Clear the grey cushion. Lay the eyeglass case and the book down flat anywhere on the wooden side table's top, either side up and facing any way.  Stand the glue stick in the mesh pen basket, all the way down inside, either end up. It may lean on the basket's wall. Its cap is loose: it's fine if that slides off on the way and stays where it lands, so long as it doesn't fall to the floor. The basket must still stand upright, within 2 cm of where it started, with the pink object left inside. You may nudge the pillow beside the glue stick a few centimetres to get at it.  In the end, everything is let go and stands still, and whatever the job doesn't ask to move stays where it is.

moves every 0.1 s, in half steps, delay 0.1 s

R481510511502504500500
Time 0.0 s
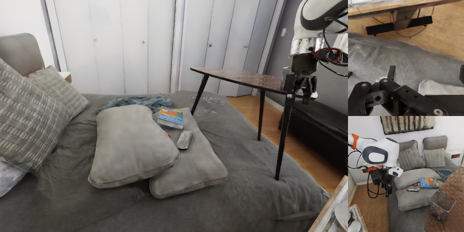C526 R613560401502596471411489457088e653455316

R462522525506508500500
R438534536508514499500
R425542541508516497500
R434536535506514498500
R433536539506516498500
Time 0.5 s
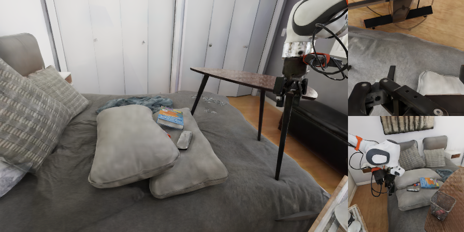C526 R606565406501597476409491460088e650454321

R429532547506518498500
R421534552508520497500
R418536554508520497500
R416538554508520497500
R414540556508520497500
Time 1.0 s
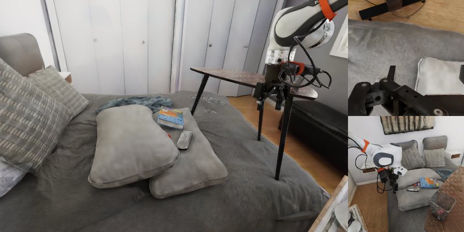C526 R594573413500598482405494468088e644453330

R414540556508520497500
R414542556506520500500
R414542556506520500500
R414542558508520499500
R412542558508520497500
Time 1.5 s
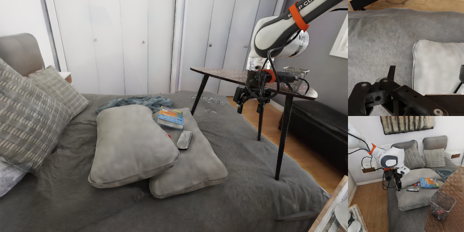C526 R579580422499599489402497478088e634454342

R412542558508520497500
R414542558508520497500
R416544560510520497500
R418544562510520495500
R418544562510518495500
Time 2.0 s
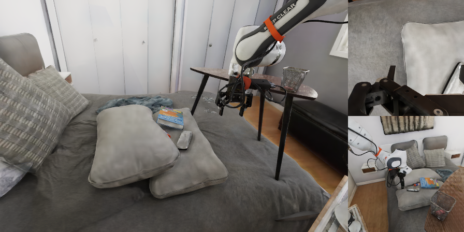C526 R564588430498600495401497490088e625458354

R418544562510518495500
R418546564512518495500
R416546564512518495500
R416546564512518495500
R416546564512518497500
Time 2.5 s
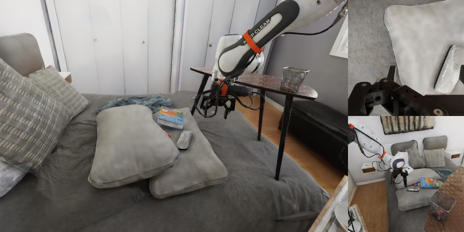C526 R550596439499600501400499500088e614464364

R418546566512520497500
R420546568512520495500
R424542565512518495500
R442532554510514495500
R449528550510512495500
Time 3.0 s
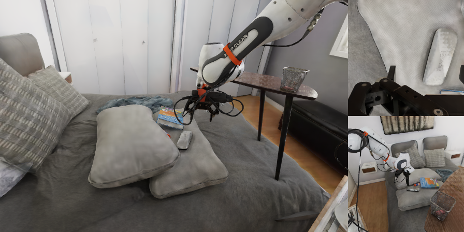C526 R536604447500600507401499511088e604473371

R457522545508510497500
R461518543508510497500
R465516539508508497500
R470514534508508495500
R474512530506508496500
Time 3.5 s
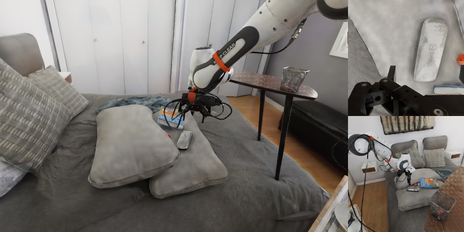C526 R529609452501599510401499516088e598479374

R478510526506506496500
R480508525504506496500
R484506523504506496500
R484506523504506496500
R489504519504504496500
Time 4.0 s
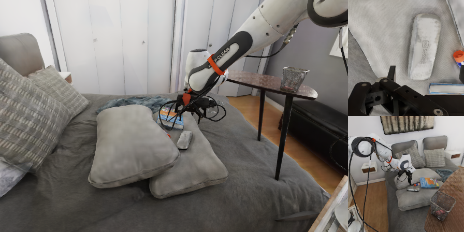C526 R525611455501599512402498518088e595483375

R495500514504504496500
R499498512502502496500
R499496512502502496500
R499496512
R501498510
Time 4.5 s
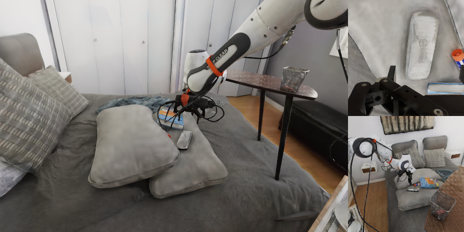C526 R524611456501599513402498519088e594484376

R503498508
R500500504
hold
hold
hold
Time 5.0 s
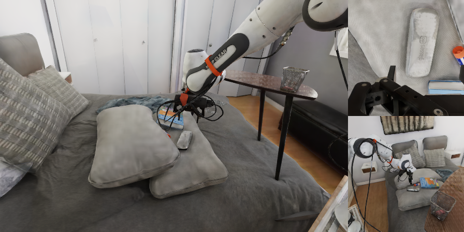C526 R524611457502599513402500520088e593485376

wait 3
R500516500500502500500
R498534502500504500500
R496556504500506500500
R491572509502508500500
R487588513502508502500
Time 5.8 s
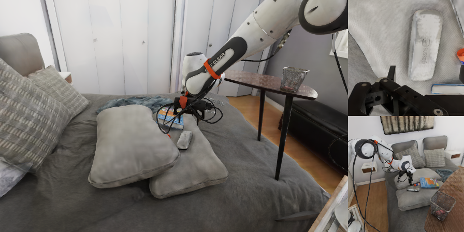C526 R525616457504599512402502522088e592487377

R483592515502508504500
R483576515502506504500
R485566517502506504500
R485554517502504506500
R485546515502504506500
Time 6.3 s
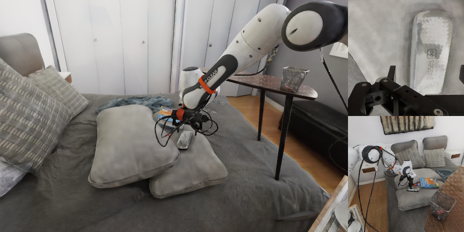C526 R524630458506599512403503526088e587497381

R487534513502502506500
R489530511502502506500
R489526511502502506500
R491524509502502506500
R491522509502502506500
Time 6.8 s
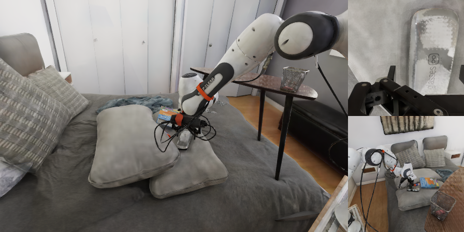C526 R524637459506599513404503527088e585502382

R490522507502500506500
R490522507
R490522507
R490516507
R490510507500502506460
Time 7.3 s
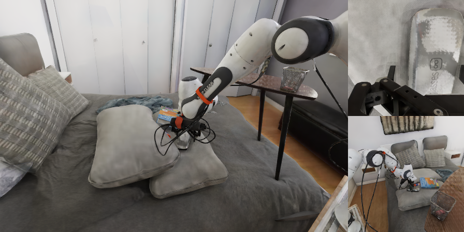C526 R524641459506599513404503527088e585504383

R490504507500502506460
R490502507500502506460
R492502505500502506460
R494504502500502504460
R496504502500502504460
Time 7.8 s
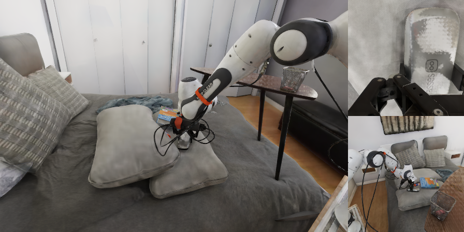C526 R523641460506599513404502527063e584505383

R496504502500500504460
R498504500500500502460
hold
hold
hold
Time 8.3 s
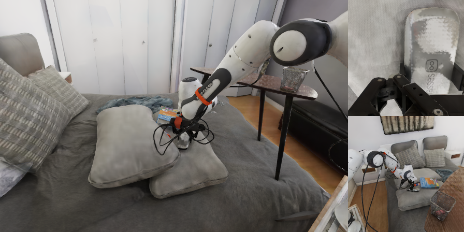C526 R523641460504599514404500528063e584505383

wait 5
R504478500
R506452502
R508418503
R510386503
R524352504
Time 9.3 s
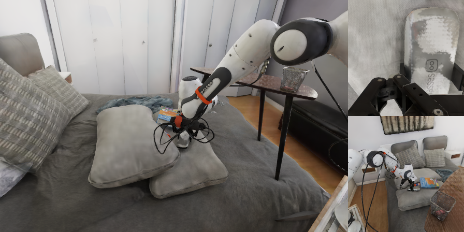C526 R522639462504599514404500527063e585504383

R540332503496504498490
R542366495
R560372498496506500490
R576376503496508500490
R593372512496512500490
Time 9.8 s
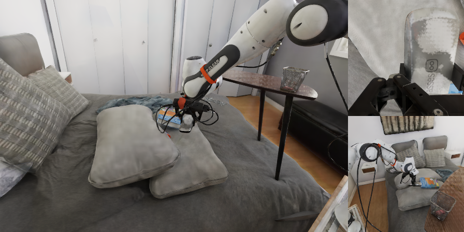C526 R526617466503599515404499529063e591491380

R601360515496514500490
R603354517496514500490
R603354513496512500490
R601356511494512500490
R599358509494514502490
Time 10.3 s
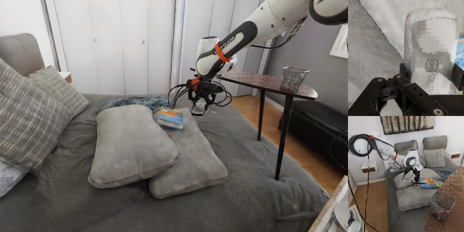C526 R542596475504599515407498537063e600480377

R599362511496514502490
R599364515496514502490
R604372519496512502490
R606378523496512502490
R610386530496512502490
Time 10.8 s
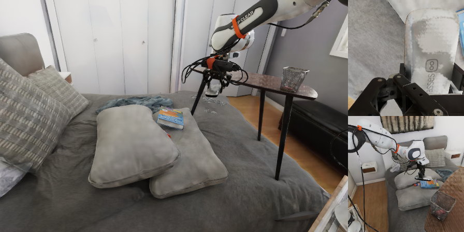C526 R559575482504599515411497545063e610471373

R611392538498512502490
R601410539498512500490
R591424538498510500490
R583436536496508500490
R554452522496506500490
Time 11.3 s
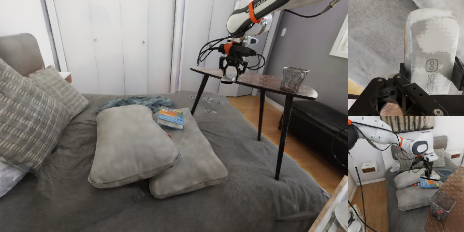C526 R578561492504599515414496551063e617468373

R556458526498506500490
R560462532498506500490
R573464541498506500490
R558468534496506500490
R563474538496506500490
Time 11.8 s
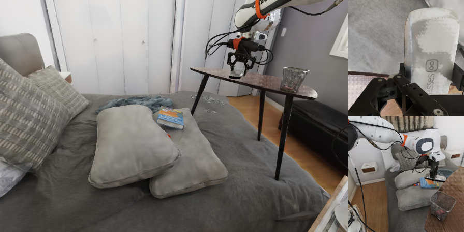C526 R590556498504599514416495554063e620468375

R565478544
R574480551498506500490
R557480540
R561480540
R563480544498504500490
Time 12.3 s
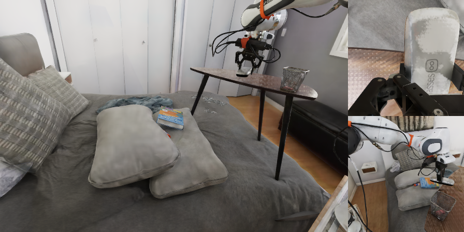C526 R601555506504599514418495556063e622471380

R574478551498506500490
R559480540
R561484542
R559488542498504498490
R561488542498506500490
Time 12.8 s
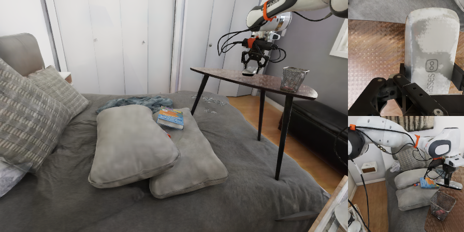C526 R612556513504599514419495558063e624475386

R559488540498506500490
R546496531
R534502522
R523504514
R517502511
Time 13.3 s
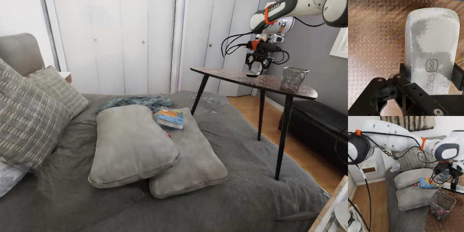C526 R621559519504599514420495560063e626480391

R517498511
R517494511
R519492513
R519492513
R517492513
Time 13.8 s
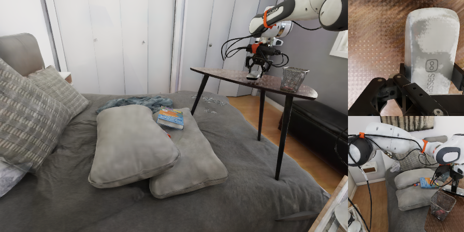C526 R622563520504599512420496560063e626482393

R513488511
R511482511
R509480509
R511478509
R511478507
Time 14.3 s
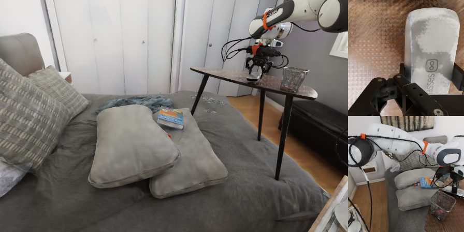C526 R623564521504599512420496560063e626483393

R508480505
R504486502
R500494496
R498498494
R499500492
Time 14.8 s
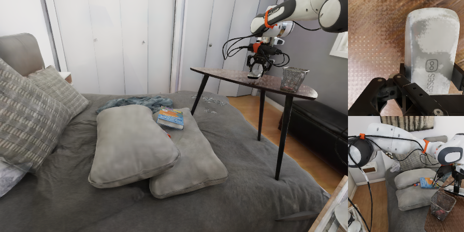C526 R624561522504599514420494560063e627483393

R500500494
R502498496
R502498496
hold
hold
